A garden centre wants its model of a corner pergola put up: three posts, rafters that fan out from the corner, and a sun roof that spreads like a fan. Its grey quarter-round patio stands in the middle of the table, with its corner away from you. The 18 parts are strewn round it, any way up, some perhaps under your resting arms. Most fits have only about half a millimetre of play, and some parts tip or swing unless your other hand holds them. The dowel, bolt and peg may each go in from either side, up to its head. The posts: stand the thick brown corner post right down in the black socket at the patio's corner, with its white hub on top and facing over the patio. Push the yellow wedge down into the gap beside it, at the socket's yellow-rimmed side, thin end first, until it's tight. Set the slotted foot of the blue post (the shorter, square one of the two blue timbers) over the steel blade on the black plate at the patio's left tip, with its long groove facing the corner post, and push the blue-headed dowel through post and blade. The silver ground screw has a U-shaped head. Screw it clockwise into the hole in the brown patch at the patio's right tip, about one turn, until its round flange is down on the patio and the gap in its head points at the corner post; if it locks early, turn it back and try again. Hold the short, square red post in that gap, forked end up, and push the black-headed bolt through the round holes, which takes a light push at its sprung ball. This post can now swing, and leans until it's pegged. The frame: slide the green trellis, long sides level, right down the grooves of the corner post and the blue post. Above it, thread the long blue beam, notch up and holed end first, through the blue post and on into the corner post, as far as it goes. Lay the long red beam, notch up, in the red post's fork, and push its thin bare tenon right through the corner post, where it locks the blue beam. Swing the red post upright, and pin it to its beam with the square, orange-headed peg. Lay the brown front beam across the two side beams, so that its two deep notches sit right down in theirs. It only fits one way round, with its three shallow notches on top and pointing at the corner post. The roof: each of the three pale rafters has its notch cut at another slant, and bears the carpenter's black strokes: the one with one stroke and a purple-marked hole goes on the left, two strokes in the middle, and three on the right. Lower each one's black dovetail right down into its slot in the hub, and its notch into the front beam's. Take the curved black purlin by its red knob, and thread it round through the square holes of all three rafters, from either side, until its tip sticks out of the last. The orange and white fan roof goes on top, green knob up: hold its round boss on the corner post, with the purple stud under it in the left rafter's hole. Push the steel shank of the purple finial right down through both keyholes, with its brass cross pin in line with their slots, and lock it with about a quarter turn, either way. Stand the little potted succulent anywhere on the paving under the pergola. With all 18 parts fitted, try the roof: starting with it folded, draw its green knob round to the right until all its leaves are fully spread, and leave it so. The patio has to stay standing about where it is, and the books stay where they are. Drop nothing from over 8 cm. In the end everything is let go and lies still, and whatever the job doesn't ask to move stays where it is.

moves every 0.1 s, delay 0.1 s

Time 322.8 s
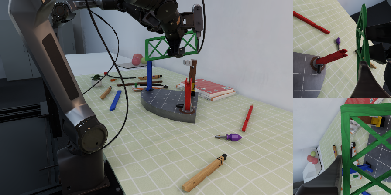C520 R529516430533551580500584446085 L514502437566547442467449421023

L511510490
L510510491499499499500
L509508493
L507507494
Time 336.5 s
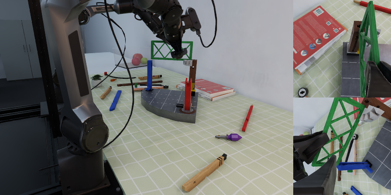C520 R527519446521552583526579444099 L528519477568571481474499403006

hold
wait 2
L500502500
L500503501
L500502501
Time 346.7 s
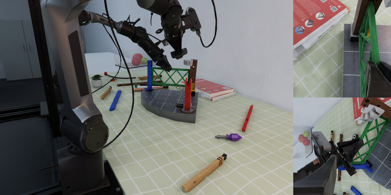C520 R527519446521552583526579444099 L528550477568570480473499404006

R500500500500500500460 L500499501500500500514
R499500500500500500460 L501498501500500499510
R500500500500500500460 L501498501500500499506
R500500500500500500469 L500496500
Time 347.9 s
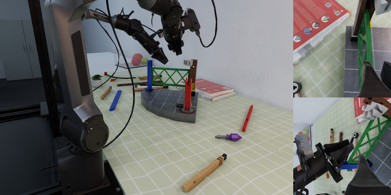C520 R526520448519553583528578444035 L524541479570569482474500403015

R481514514493489497500 L467480517500492503500
R479516517492488496500 L461478522500490502500
R484513512494491497500 L470481518500492502500
R483513511494490497500 L469483517500491502500
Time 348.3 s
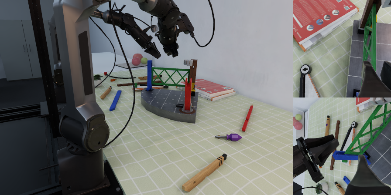C520 R519525454511559580538572442035 L515535485570570488484500401015

R481515513493489496500 L464483517500490502500
R478516515492488495500 L457482520500488502500
R483513511494491496500 L467485515500491502500
R482514510494490496500 L466487514500491502500
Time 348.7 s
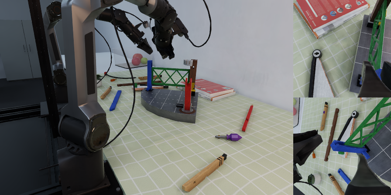C520 R514530458505564577547566442035 L506530491571571496495500400015

R481515511493490497500 L461488515500489502500
R478517513492488495500 L455487517500487502500
R482514509494491496500 L465488513500490502500
R482514508494491496500 L464490512500489502500
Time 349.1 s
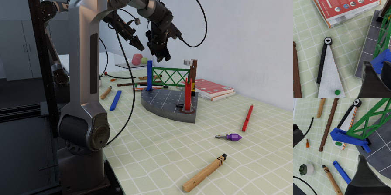C520 R508534462499569573556560444035 L496527496570571504506500400015

R481515509494490496500 L460492512500487502500
R478517510493488495500 L453492514500485502500
R483514507494490496500 L463492511501489501500
R478518508492488494500 L477494506501494501500
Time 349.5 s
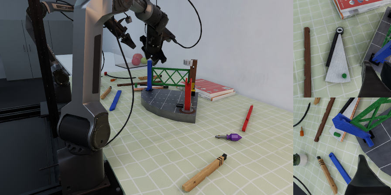C520 R502539465494573568564555446035 L485525500569571514519500402015

R473522511491486493500 L488496503500497502500
R479518508493489494500 L492497501
R475521508492487493500 L492497501
R472522509491485492500 L493496502
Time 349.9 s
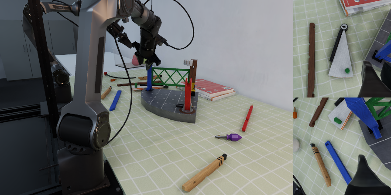C520 R495545468491578562573547451035 L483525500568572516522501402015

R479517506493488493500 L493496501
R476520505492487492500 L493495501
R472523506491486491500 L493495501
R479517505494489493500 L493495501
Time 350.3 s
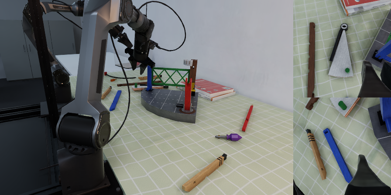C520 R487552471488584553583538459035 L483525500568572516522501402015

R476520504493487492500 L494495502
R473523505492486491500 L494495502
R480517504494489492500 L495495501
R477520502493488491500 L496494501
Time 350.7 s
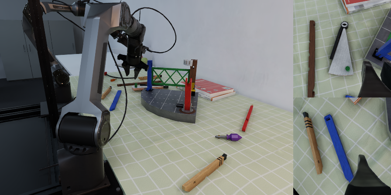C520 R479559473488589545591528469035 L482526500567573516522500402015

R473522503492486490500 L496494501
R481516502494489492500 L496494501
R480517500494489491500 L496494501
R480516500494489491500 L496494501
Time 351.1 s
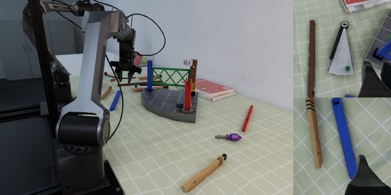C520 R471566473490592537596518480035 L482526500567573516522500403015

R482516501494489491500 L496494501
R486511500496492493500 L496494501
R488509499496493494500 L497494501
R490508499497494494500 L498496501
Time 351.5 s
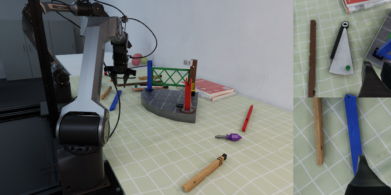C520 R466571474494595531599510490035 L481525500567573516523501403015

R490508499497495495500 L499498501
R491507498497495495500
R492506498498495496500
R493505498498496496500
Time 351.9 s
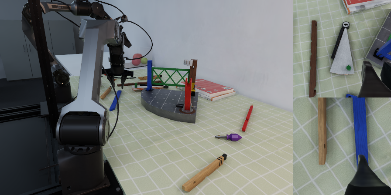C520 R464574474496596529600506495035 L481524501567573517523501403015

R493505499498496496500
R493506499498496496500
R495504499498497497500
R497502498498498497500
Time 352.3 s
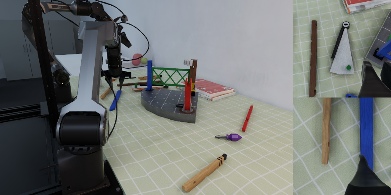C520 R462576474498596527600503498035 L481524501567573517523501403015

R499500498
R499500498
R499500498
R499500498
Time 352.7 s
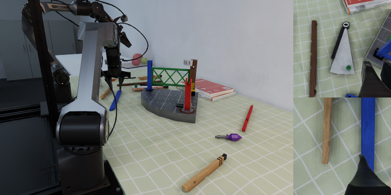C520 R461576474499596526600501500035 L481524501567573517523501403015

hold
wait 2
R499509502
R499517505
R499521506
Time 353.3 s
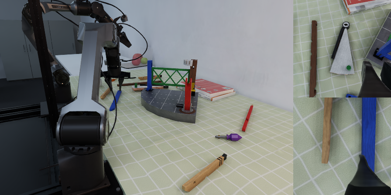C520 R461576473499597526600501500035 L481524501567573517523501403015

R500519508
R500514508503500499500
R500510508
R500509507
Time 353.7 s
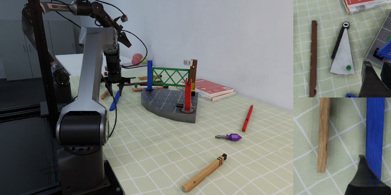C520 R461584475500597525600500501035 L481524501567573517523501403015

R499508504
R499509502
R499509503
R500510503
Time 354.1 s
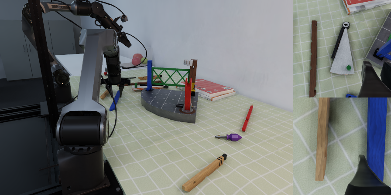C520 R461586476500597526600499501035 L481524501567573517523501403015

R500508503
R500505502
R500502502
R500501502
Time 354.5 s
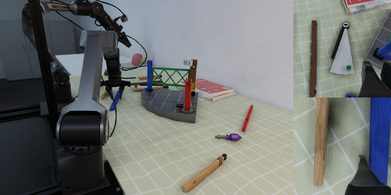C520 R461588476500597525600499501035 L481524501567573517523501403015

hold
R500501502
hold
hold
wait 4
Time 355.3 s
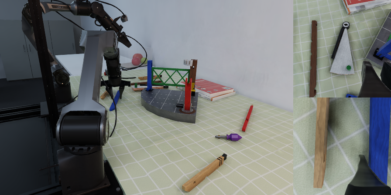C520 R461588477500596526600499501035 L481524501567573517523501403015

R500501499499500500465
R500501499499500500465
R500501499499500500481
R500501499499500500481
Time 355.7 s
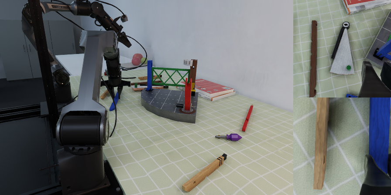C520 R461588477500596527600499500019 L481524501567573517523501403015

R500501499499500500481
hold
hold
hold
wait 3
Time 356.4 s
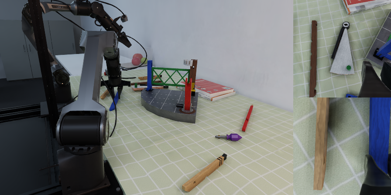C520 R461588477500596527600499500019 L481524501567573517523501403015

hold
R500486498 L500500500500500500508
R500471498 L500500500500500500508
R506461492502505501490 L500500500500500500505
R511453488506510501490
R512456489508512501490
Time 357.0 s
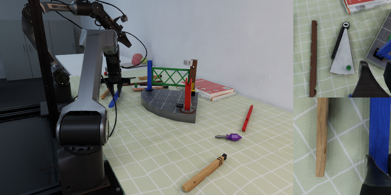C520 R461583474501597523600500498019 L481524501567573517523501403023

R514459486509514501490 L501500490496502499500
R516461484510515502490 L501501480491504498500
R516464484509514502490 L501501477489504498500
R517463482510515502490 L501501471487506498500
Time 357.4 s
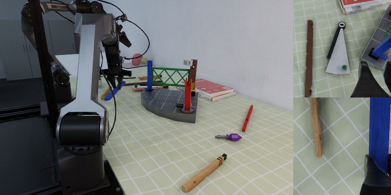C520 R465572468504596528599501483019 L481523498568572512522496402023

R517463478511515502490 L500502467485507498500
R515467480510514502490 L500502469486507499500
R515468478511515503490 L500500467484508498500
R516468475512516503490 L500498464483509498500
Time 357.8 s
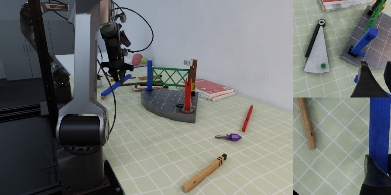C520 R469562461507594533595504468019 L481522489571571497515481403023

R514473480511513503490 L500498469486508498500
R515472483512514503490 L501495468485508497500
R517472484514516504490 L503493466483509496500
R519470489516518505490 L508491466480509494500
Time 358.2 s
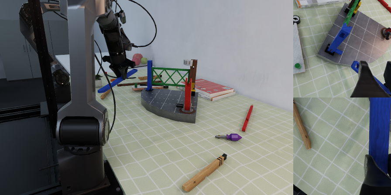C520 R473555453511591540588510453019 L481519480572566480506466406023

R521469495517518505490 L513490469478509494500
R521468504518518505490 L519490476477507494500
R522468510518517505490 L524492482477506494500
R523467515519516506490 L518496490484504496500
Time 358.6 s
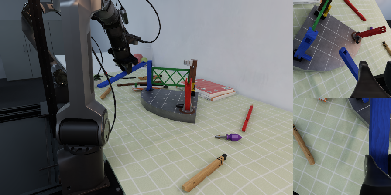C520 R479548451515586548577520440019 L484514472574555462495448415023

R523466518520516506490 L510499495491502498500
R524462522521515506490 L504502498496501500500
R524458524522515506490 L503503499
R525456526522514506490 L503504500
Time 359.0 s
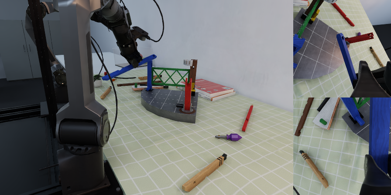C520 R487540457521578559560537430019 L488511470576547455491438422023

R526457526522514506490 L503504500
R525460524521512505490 L503504500
R522465521518510505490 L502504500
R519469518516508504490 L502503500
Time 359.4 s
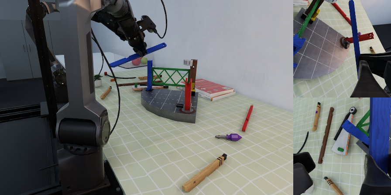C520 R496529465527566570545555430019 L488512470576547455492438422023

R512477513512505502490 L502503499
R510479511510503501490 L501503499
R509480510510503501490 L501502499
R510479509510503501490 L501503499
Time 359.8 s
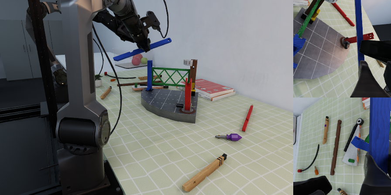C520 R500524469530561574538563432019 L488512470576547455492438422023

R509480508509502501490 L501503499
R508481508508502500490 L501503499
R507482508508502500490 L501503499
R506482507508502501490 L501503499
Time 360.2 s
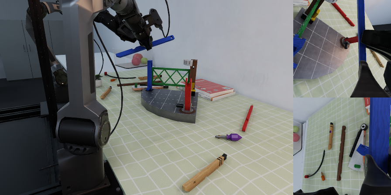C520 R502522470531558575535567434019 L488512470576547455492438422023

R507482507508501500490 L501502499
R506483506507500499490 L501502499
R504485505506500499490
R502487504505500499490
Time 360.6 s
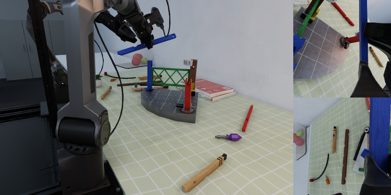C520 R504519472533555577532570436019 L488512470575547454492437423023

R501488503505500499490
R501488503505499499490
R500489503504499499490
R500489503504499498490
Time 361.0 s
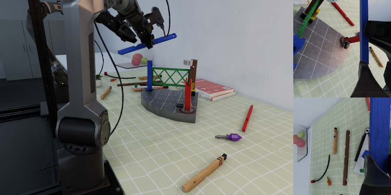C520 R504519472533555577531571436019 L488512470575547454492437423023

R500489503504499498490
R500489503504499499490
R500490503504498499490
R500490503504498499490
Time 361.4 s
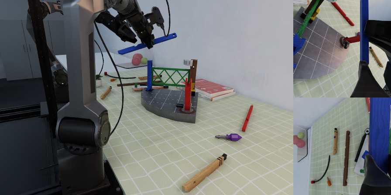C520 R505519472533555577531571436019 L488512470575547454492437423023

R500489503504498499490
R500489503504499499490
R500489502504499498490
R501489502504499498490
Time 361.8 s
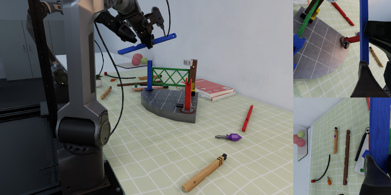C520 R504519472533555577531571437019 L488512470575547454492437423023

R501489503504499498490
R500490503504499499490
R500489503504499499490
R500489503504499499490
R500489503504499499490
R500489502504499499490
R500489502504499499490
R500490502504499499490
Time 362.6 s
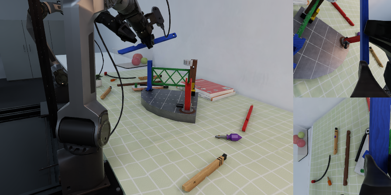C520 R504519472533554577531571437019 L488512470575547454492437423023

R500491502503499499490
R500491502503499499490
R500491501503499499490
R500492501503499499490
R500492501503499499490
R500492501503499499490
R500492501503499499490
R500492501503499499490
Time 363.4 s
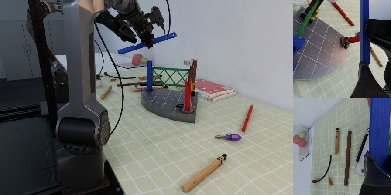C520 R504518472533553578532571438019 L488512470575547454492437423023

R501493501
R501495500
R501496499
R500497499
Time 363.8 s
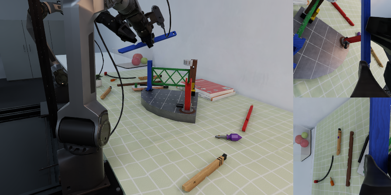C520 R505517473533552579533572439019 L488512470575547454492437423023

R500497499
R500497499
R500497499
R500497499
R500497499
R500497499
R500497499
R500498499
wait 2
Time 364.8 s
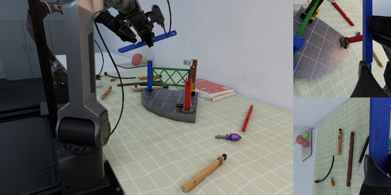C520 R505516473533552579533572439019 L488512470575547454492437423023

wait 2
L505504495
L510508492
L512510490501500501500
L513509493
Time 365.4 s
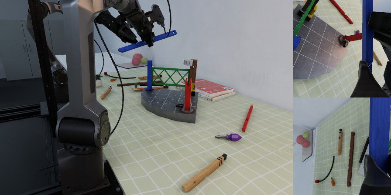C520 R505516473533551579533573440019 L490514468574547452491437423023

L511507495
L509506497
L508505497
L506504499
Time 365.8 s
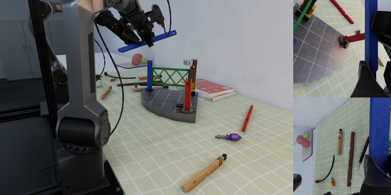C520 R505516473533551579533573440019 L493516465574548452491437423023

L507504499
L507504498
L508503498
L506502499
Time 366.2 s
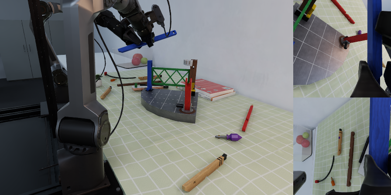C520 R505516473533551579533573439019 L494518464574548453491437422023

L504500500
L502499501
L502499501
L502499501
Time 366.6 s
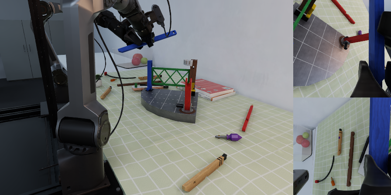C520 R505516473533551579533573439019 L495518464574548453492437423023

L502499501
L502499501
L502499501
hold
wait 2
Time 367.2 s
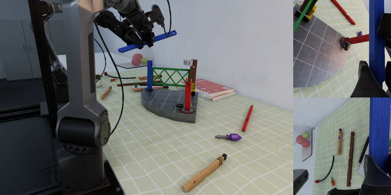C520 R505516473533551579533573439019 L496518464574548454492438422023

L500499500500499500477
L500499500500499500477
L499499500500500500490
L499499499499500500491
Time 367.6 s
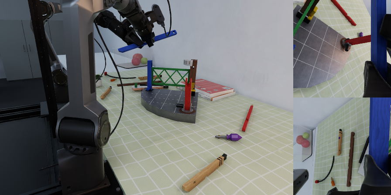C520 R505516472533551579533573440019 L496518464575548454492438422010

L499499499499500500491
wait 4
R499500500500500500521
R499500500500500500521
R500500500499500500516
R499500500
